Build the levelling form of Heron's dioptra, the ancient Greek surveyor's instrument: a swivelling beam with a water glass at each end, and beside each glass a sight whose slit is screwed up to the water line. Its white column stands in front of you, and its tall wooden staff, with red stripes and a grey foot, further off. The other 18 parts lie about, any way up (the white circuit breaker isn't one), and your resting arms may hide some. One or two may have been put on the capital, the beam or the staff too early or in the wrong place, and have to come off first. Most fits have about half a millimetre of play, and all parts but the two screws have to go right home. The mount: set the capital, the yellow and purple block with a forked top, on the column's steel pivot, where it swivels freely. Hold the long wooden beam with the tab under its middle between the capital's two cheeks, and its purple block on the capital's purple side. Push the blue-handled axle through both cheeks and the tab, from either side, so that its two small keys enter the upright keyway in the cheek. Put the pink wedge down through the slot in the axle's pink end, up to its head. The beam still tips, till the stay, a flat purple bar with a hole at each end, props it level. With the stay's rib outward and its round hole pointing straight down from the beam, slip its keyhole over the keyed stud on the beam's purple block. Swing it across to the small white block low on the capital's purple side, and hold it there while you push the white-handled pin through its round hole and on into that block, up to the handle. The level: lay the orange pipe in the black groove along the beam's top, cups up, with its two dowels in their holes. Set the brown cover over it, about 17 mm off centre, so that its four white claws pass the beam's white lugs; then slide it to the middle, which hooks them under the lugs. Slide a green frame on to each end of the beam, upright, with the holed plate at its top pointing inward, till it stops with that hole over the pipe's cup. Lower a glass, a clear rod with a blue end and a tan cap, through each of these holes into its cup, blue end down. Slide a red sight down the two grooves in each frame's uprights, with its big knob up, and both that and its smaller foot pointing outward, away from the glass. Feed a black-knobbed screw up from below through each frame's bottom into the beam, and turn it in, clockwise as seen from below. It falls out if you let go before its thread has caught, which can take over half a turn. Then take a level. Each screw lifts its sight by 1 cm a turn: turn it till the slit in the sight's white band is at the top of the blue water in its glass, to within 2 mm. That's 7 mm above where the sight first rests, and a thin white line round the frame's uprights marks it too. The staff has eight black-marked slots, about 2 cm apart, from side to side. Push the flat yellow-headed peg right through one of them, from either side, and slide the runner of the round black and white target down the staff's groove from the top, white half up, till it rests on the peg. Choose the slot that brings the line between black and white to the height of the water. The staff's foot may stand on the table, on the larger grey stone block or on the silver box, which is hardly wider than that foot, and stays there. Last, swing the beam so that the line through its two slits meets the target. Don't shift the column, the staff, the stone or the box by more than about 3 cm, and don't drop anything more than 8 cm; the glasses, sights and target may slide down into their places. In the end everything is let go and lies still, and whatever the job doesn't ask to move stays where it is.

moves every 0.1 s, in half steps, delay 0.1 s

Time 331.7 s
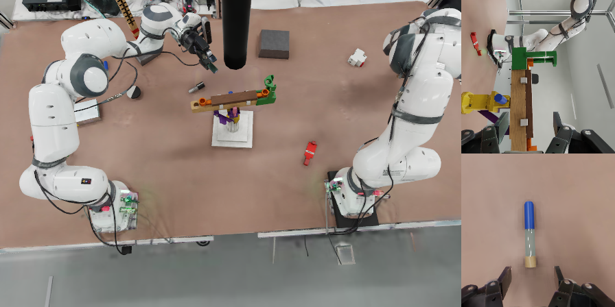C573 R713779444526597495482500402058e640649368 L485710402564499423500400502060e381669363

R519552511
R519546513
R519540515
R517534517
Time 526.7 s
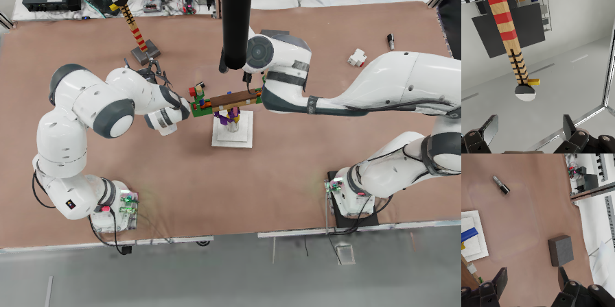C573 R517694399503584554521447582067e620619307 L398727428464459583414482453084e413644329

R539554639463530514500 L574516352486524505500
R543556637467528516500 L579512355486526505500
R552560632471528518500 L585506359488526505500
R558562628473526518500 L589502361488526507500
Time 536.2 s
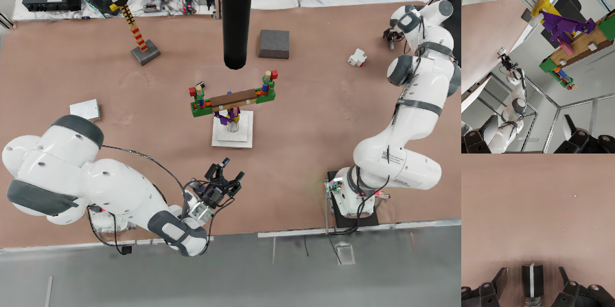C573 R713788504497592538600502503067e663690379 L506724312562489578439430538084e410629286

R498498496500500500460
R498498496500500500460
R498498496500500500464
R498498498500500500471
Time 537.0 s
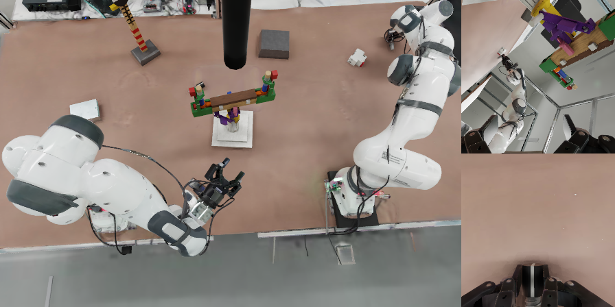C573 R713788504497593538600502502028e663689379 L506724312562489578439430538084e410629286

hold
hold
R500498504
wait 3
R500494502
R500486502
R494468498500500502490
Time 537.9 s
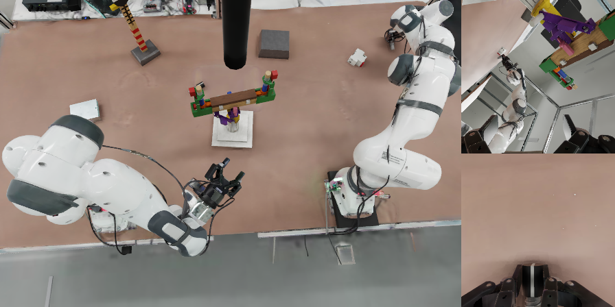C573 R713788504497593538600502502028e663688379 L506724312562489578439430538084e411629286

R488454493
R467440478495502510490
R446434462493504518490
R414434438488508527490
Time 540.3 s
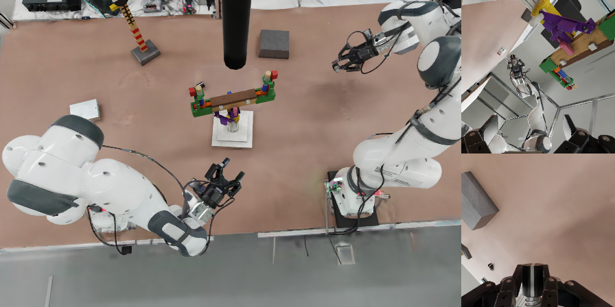C573 R616757434429571494560555442028e643631348 L506724312562489578439430538084e411629286

R361460421464520530490
R361462423464520528490
R361462425464520526490
R363464425462520526490
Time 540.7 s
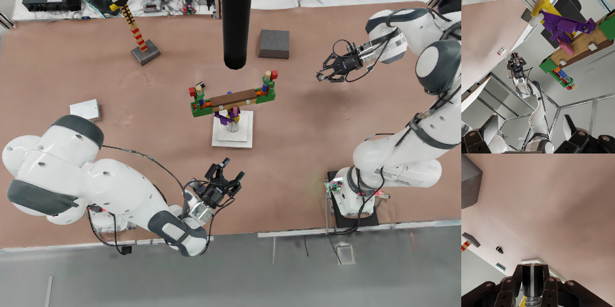C573 R595754419421560486549548427028e639629344 L506724312562489578439430538084e411629286

R363464425462520524490
R362466427462520524490
R362466429463518522490
R362468429461518520490
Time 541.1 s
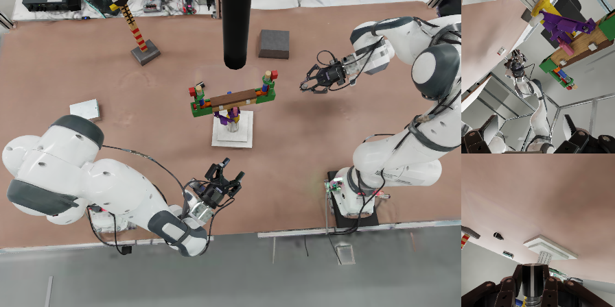C573 R575753404415548480540536416028e635627342 L506724312562489578439430538084e411629286

R360468431461518520490
R360472433461518520490
R360474433461518518490
R370474440463516518490
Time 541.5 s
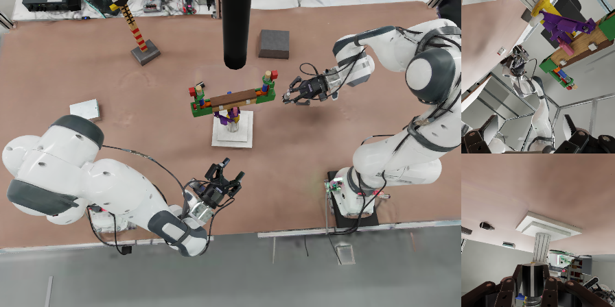C573 R554752389410537475533519408028e630627341 L506724312562489578439430538084e411629286

R379474450465516516490
R404468472471514514490
R423462489477514513490
R447462511485514511490
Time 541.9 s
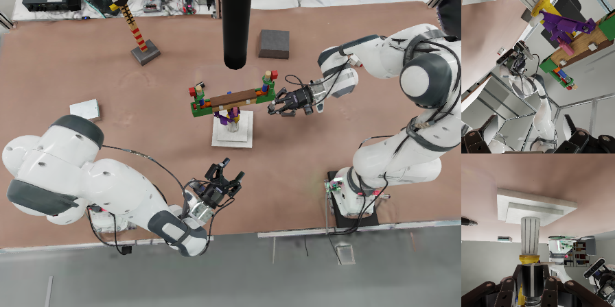C573 R539751376408529473530504405028e625627341 L506724312562489578439430538084e411629286

R462460524491512509490
R474464528495510510490
R478464531497510508490
R480466531499510508490
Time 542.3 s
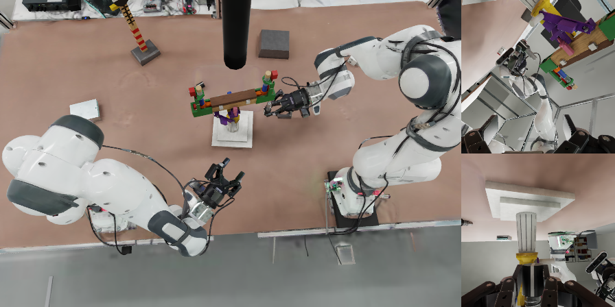C573 R536750374408527472529500404028e624627340 L506724312562489578439430538084e411629286

R480466533499510508490
R480466533499510508490
R480466533499510508490
R482470527500508506490
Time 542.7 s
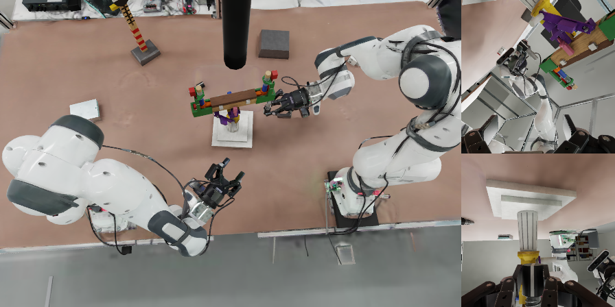C573 R535749375407526474527500404028e624626340 L506724312562489578439430538084e411629286

R487480519500504504490
R491490511
R496498504
hold
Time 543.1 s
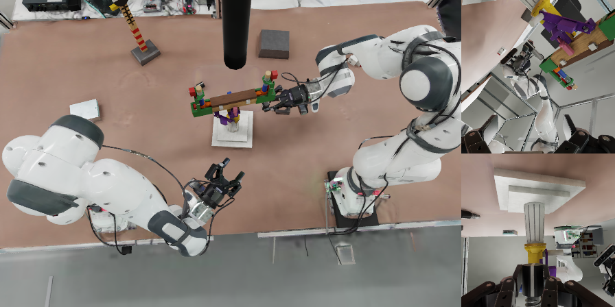C573 R533745378406524476525500403028e624626339 L506724312562489578439430538084e411629286

R500504500
R502504500
R502504500
R502504500
R500504500
R500504500
R500504500
hold
hold
R500502500
R500500500
R500498500502500498490
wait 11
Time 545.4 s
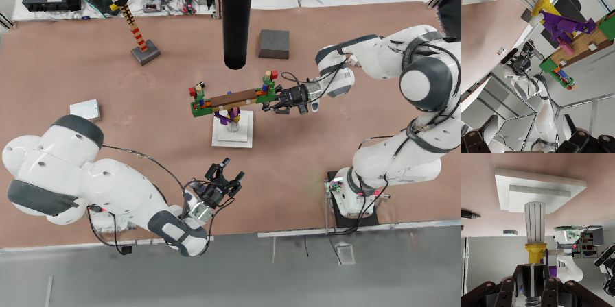C573 R533745378406525476525500403028e624626338 L506724312562489578439430538084e411629286

hold
hold
hold
hold
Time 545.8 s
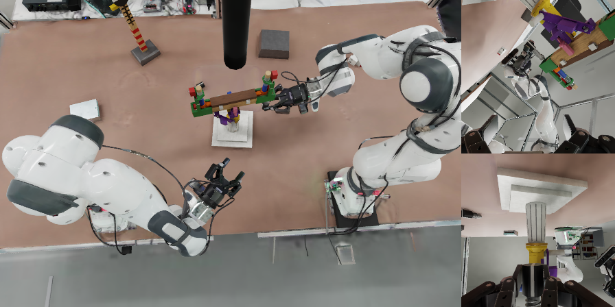C573 R533745378406525476525501403028e624625338 L506724312562489578439430538084e411629286

hold
R500498498
R500494498
R500492498
R502488498
R502486498
R502486498
R502486498
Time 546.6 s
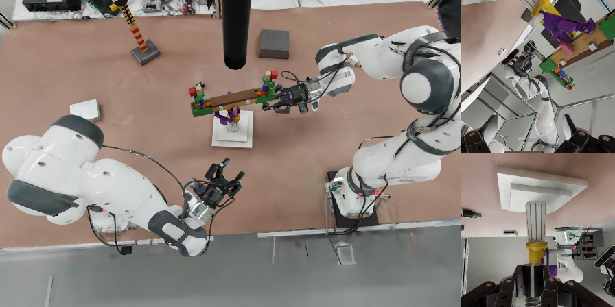C573 R533744378406526476525501403028e624625337 L506724312562489578439430538084e411629286

R502486498
R502488498
R502490496
R502492496
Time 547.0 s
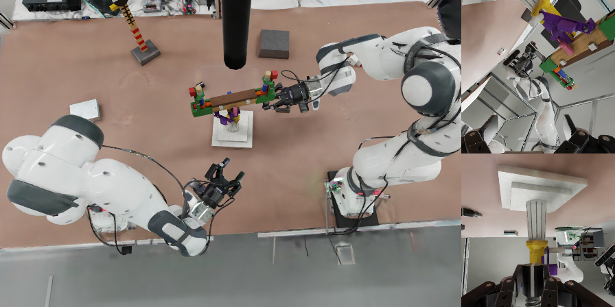C573 R533743378406526477525501403028e624624335 L506724312562489578439430538084e411629286

R502492496
R502494498
R500494498
R500494498
R500494498
R502494498
R502496500
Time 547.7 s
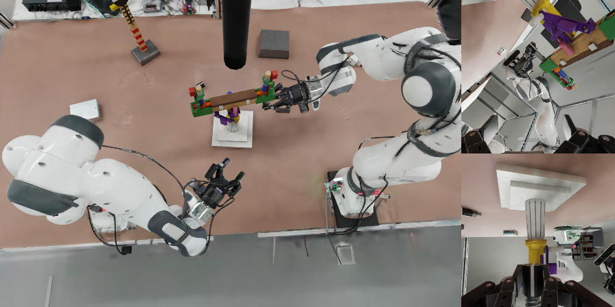C573 R533742378406526476525501403028e624624335 L506724312562489578439430538084e411629286

R502498502
R502498502
hold
hold
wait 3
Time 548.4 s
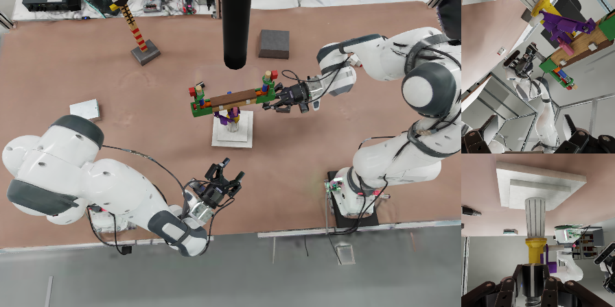C573 R533742378406525477524501403028e624624334 L506724312562489578439430538084e411629286

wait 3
R500498500
R500494500
R500490500
R500484500
R502482498500500498490
R502482500
R502482502500498496490
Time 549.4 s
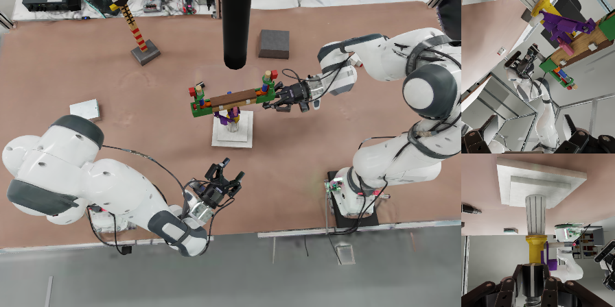C573 R533740378406525477524501403028e624623333 L506724312562489578439430538084e411629286

R500486506500494498490
R497490510500490498490
R495496516500486498490
R493502522500482498490
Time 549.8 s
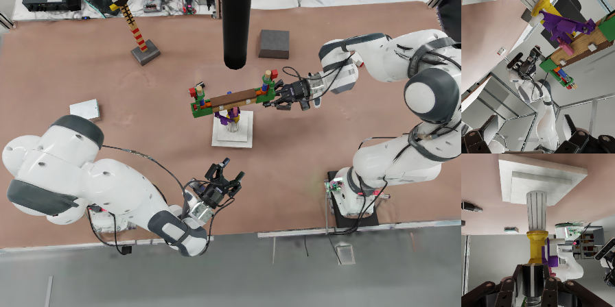C573 R533737379406526476525501403028e624622330 L506724312562489578439430538084e411629286

R490504527500480498490
R488506533498478500490
R486510537498480502490
R483514539496480502490
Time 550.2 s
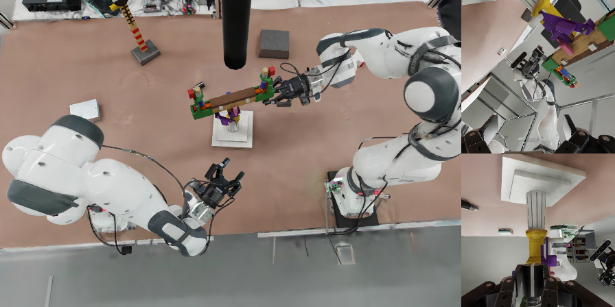C573 R532735381409529469533502405028e624623332 L506724312562489578439430538084e411629286

R481516541496484504490
R479514543496486504490
R477514541496488504490
R475514541496490504490
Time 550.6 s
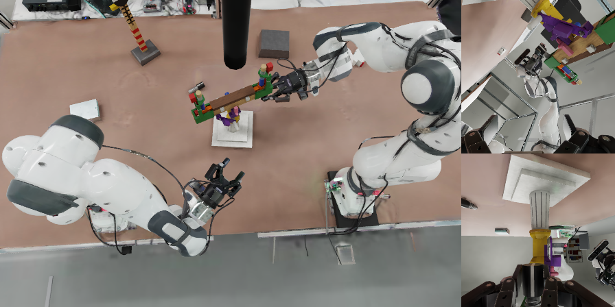C573 R531735385410528466536502407028e624625337 L506724312562489578439430538084e411629286

R475516539496492502490
R473516538496496502490
R471516538496502500490
R469516540498508500490
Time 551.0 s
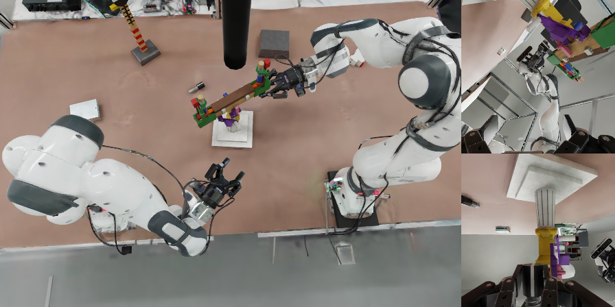C573 R528735388410527465537501407028e624627340 L506724312562489578439430538084e411629286

R465516544498520500490
R461516546500532500490
R463516542500540500490
R472516532502542498490
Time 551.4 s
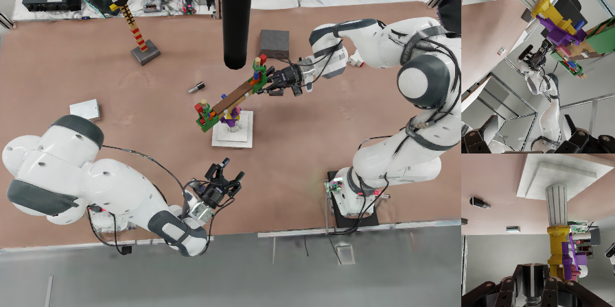C573 R524735394407525475526499403028e623627341 L506724312562489578439430538084e411629286

R481514521502542496490
R489512513504542494490
R493510508504544494490
R498508506505544492490
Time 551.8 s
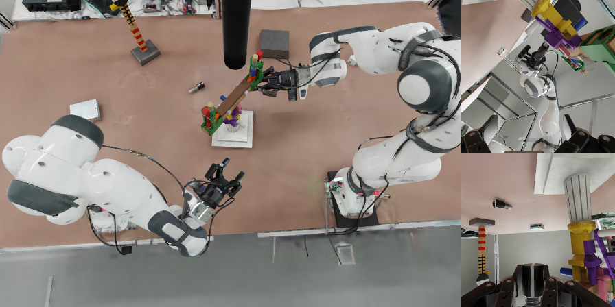C573 R520736398403524497502498400028e622625337 L506724312562489578439430538084e411629286

R500508504505542492490
R500506502505542492490
R500504502505536492490
R500504502505532492490
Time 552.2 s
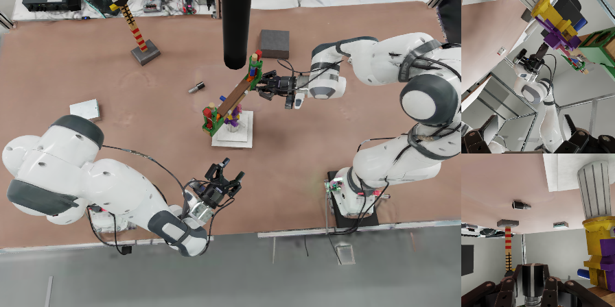C573 R520736399405524521478498402028e619623329 L506724312562489578439430538084e411629286

R500500502507522490490
R498496500507514490490
R498494500507508490490
R498492500507504492490
